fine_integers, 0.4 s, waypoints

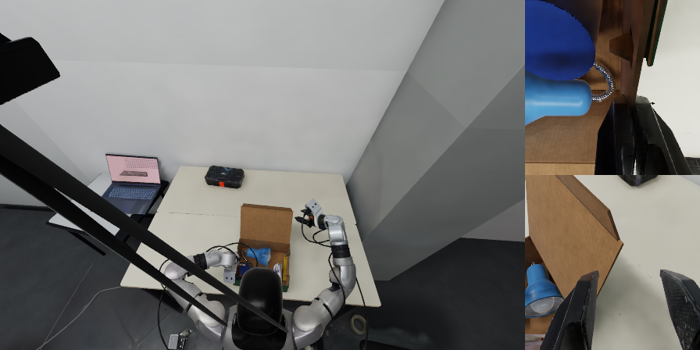R 417 -159 265, 52 68 -51, 77 -63 -5, 45. L 269 125 91, 35 -2 -94, 7 100 0, 2. Camera -79 -15 1034, 69 4 -72, 5 -100 0
41708,-15888,26494,-21702,-9947,-12023,4545,26945,12526,9080,924,27837,-185,238

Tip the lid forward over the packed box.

40912,-15088,25998,-21401,-7290,-10504,4570,26685,12456,8947,988,27926,-177,0
